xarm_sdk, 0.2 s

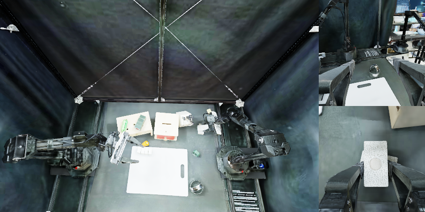R 216 -300 50, -6 62 -78, 100 9 -1, 35. L -15 88 324, -28 -96 5, -96 29 6, 61. Camera -168 8 1128, 45 -1 -89, 2 -100 2
right.set_servo_cartesian([215.5, -299.8, 49.8, -179.2, -38.8, 94.5])
right.set_gripper_position(489)
left.set_servo_cartesian([-15.1, 87.7, 323.5, 51.9, -85.7, 21.5])
left.set_gripper_position(850)

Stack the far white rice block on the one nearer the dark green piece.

right.set_servo_cartesian([224.1, -293.7, 44.4, -180.1, -39.6, 94.6])
right.set_gripper_position(330)
left.set_servo_cartesian([-15.1, 87.8, 323.5, 51.2, -85.7, 22.2])
